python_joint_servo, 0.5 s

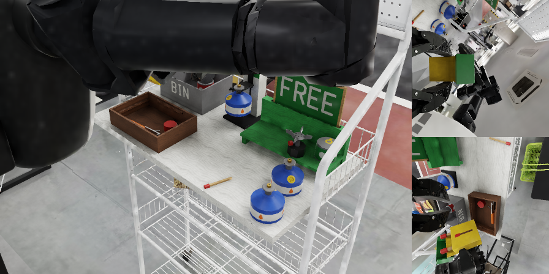R joints 58 -106 -56 -147 32 -8 41, 345 -71 279, 38 51 -77, -19 86 47, 20. L joints -33 58 -59 -109 87 17 -56, 305 -5 294, -14 -97 20, -73 24 64, 52. Camera -295 -693 720, 61 55 -57, 67 -75 0
right.servo_j([1.017, -1.858, -0.983, -2.558, 0.560, -0.136, 0.713])
right.gripper.move(0.020)
left.servo_j([-0.584, 1.006, -1.028, -1.911, 1.512, 0.298, -0.971])
left.gripper.move(0.052)

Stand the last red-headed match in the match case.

right.servo_j([1.107, -1.957, -0.903, -2.659, 0.578, 0.159, 0.985])
left.gripper.move(0.011)
